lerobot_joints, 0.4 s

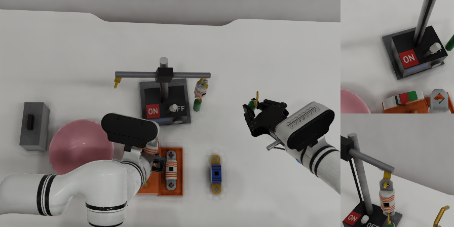R joints 19 66 -147 -103 -18 11 83, 404 -172 185, 66 48 -58, 59 -80 0, 17. L joints -49 -107 144 108 -25 -88 -80, 305 41 131, 39 -13 -91, -21 -98 5, 26. Camera 103 -10 1057, 31 1 -95, 3 -100 0
{"right_j1.pos": 19.1, "right_j2.pos": 66.0, "right_j3.pos": -146.6, "right_j4.pos": -103.3, "right_j5.pos": -18.2, "right_j6.pos": 11.3, "right_j7.pos": 82.8, "right_grip.pos": 28, "left_j1.pos": -49.0, "left_j2.pos": -107.2, "left_j3.pos": 143.7, "left_j4.pos": 108.4, "left_j5.pos": -25.2, "left_j6.pos": -88.2, "left_j7.pos": -80.5, "left_grip.pos": 43}

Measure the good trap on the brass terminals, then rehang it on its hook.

{"right_j1.pos": 19.1, "right_j2.pos": 66.0, "right_j3.pos": -146.6, "right_j4.pos": -103.3, "right_j5.pos": -18.2, "right_j6.pos": 11.3, "right_j7.pos": 82.8, "right_grip.pos": 0, "left_j1.pos": -40.4, "left_j2.pos": -99.8, "left_j3.pos": 157.1, "left_j4.pos": 123.4, "left_j5.pos": -1.7, "left_j6.pos": -83.5, "left_j7.pos": -84.4, "left_grip.pos": 0}
